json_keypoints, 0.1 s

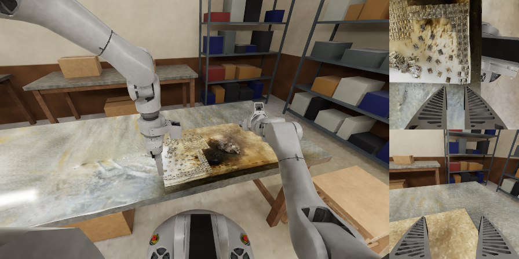R 519 -248 112, 91 -2 -42, -1 -100 2, 119. L 209 164 69, 1 -1 -100, -97 -25 0, 41. Base. Camera -235 24 547, 84 0 -55, 0 -100 0
{"right": {"points": [410.5, -245.9, 162.6, 520.0, -178.7, 110.5, 518.1, -317.9, 112.8]}, "left": {"points": [208.7, 164.6, 189.3, 180.0, 156.1, 69.2, 238.8, 171.5, 69.4]}, "base": [0.0, 0.0, 0.000]}

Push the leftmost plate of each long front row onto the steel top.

{"right": {"points": [410.4, -245.9, 162.6, 519.9, -178.8, 110.4, 518.0, -317.8, 112.8]}, "left": {"points": [203.4, 163.0, 183.4, 179.1, 156.4, 63.3, 228.8, 169.0, 63.5]}, "base": [-0.2, -0.1, 0.000]}
